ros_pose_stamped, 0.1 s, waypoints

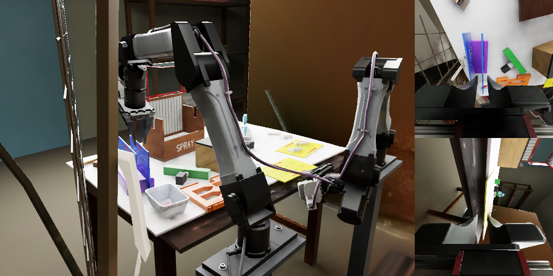R 110 -87 1, 97 1 -26, 26 2 97, 25. L 428 278 136, 26 -8 -96, -29 -96 0, 23. Camera -345 777 427, 68 -67 -31, -71 -71 -1
right_pose: {position: {x: 0.1097, y: -0.0873, z: 0.0011}, orientation: {x: 0.554, y: 0.568, z: 0.429, w: 0.432}}
right_gripper: {position: 0.0249}
left_pose: {position: {x: 0.4278, y: 0.2778, z: 0.1358}, orientation: {x: 0.980, y: -0.145, z: 0.135, w: 0.021}}
left_gripper: {position: 0.0235}

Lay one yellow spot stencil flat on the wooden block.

right_pose: {position: {x: 0.1155, y: -0.0880, z: 0.0031}, orientation: {x: 0.568, y: 0.555, z: 0.425, w: 0.433}}
right_gripper: {position: 0.0238}
left_pose: {position: {x: 0.4271, y: 0.2779, z: 0.1384}, orientation: {x: 0.981, y: -0.145, z: 0.131, w: 0.022}}
left_gripper: {position: 0.0236}
